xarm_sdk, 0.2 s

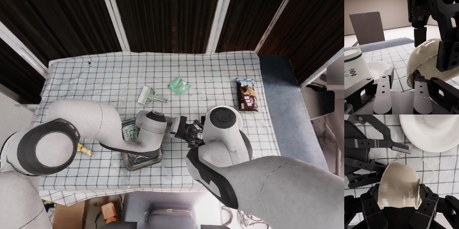R 414 -174 98, -1 -8 -100, 0 -100 8, 66. L 463 -174 60, -19 -96 -20, -97 22 -11, 30. Camera 222 -24 885, 39 2 -92, 4 -100 -1
right.set_servo_cartesian([413.7, -174.2, 98.4, 175.6, 0.3, 0.2])
right.set_gripper_position(664)
left.set_servo_cartesian([463.4, -173.9, 59.6, -150.2, -76.7, -131.9])
left.set_gripper_position(295)

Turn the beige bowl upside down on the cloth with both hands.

right.set_servo_cartesian([410.0, -176.1, 98.7, 175.7, 0.0, 0.2])
right.set_gripper_position(660)
left.set_servo_cartesian([467.2, -133.1, 69.3, -151.8, -76.1, -130.0])
left.set_gripper_position(296)
